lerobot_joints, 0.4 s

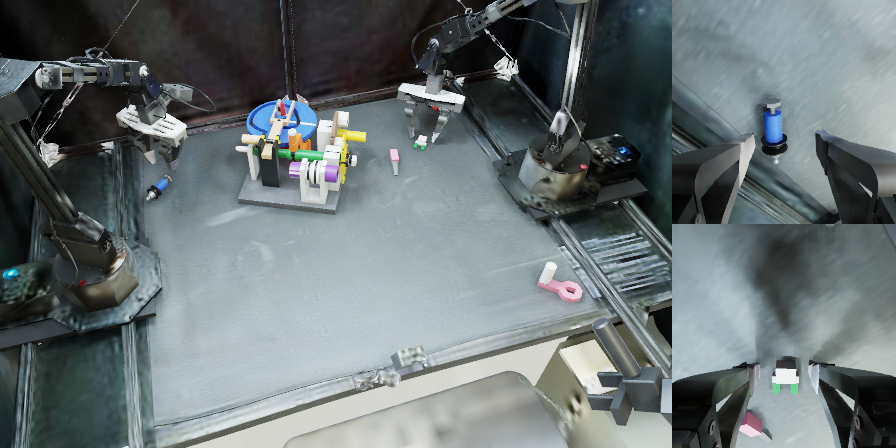R joints -62 10 35 17 52 57, 237 -272 14, -19 15 -97, -63 -78 0, 42. L joints 61 -6 37 -1 57 16, 245 329 77, 0 -3 -100, -71 -70 2, 44. Camera -712 228 864, 64 -19 -74, -29 -96 0
{"right_j1.pos": -61.5, "right_j2.pos": 9.7, "right_j3.pos": 34.7, "right_j4.pos": 17.2, "right_j5.pos": 51.6, "right_j6.pos": 56.9, "right_grip.pos": 70, "left_j1.pos": 60.7, "left_j2.pos": -5.6, "left_j3.pos": 37.0, "left_j4.pos": -1.0, "left_j5.pos": 56.9, "left_j6.pos": 15.7, "left_grip.pos": 73}

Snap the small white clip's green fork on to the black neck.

{"right_j1.pos": -61.5, "right_j2.pos": 9.7, "right_j3.pos": 34.7, "right_j4.pos": 17.2, "right_j5.pos": 51.6, "right_j6.pos": 56.9, "right_grip.pos": 69, "left_j1.pos": 62.0, "left_j2.pos": -4.3, "left_j3.pos": 39.3, "left_j4.pos": 1.1, "left_j5.pos": 54.1, "left_j6.pos": 13.6, "left_grip.pos": 74}
